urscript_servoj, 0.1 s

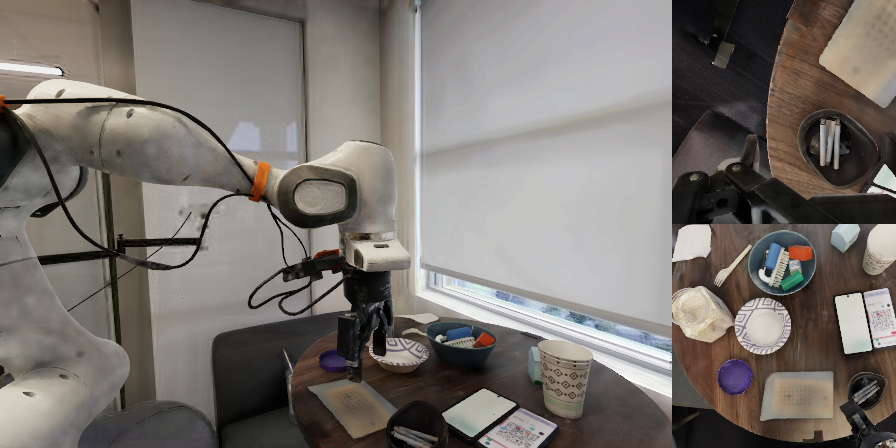R joints -23 -21 5 -129 2 109 39, 425 -129 150, 0 0 -100, 84 55 0, 88. Camera 163 -556 411, 44 90 -7, 90 -44 -2
servoj([-0.3960, -0.3690, 0.0894, -2.2593, 0.0307, 1.8940, 0.6859])
rq_move(0)

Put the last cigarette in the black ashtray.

halt
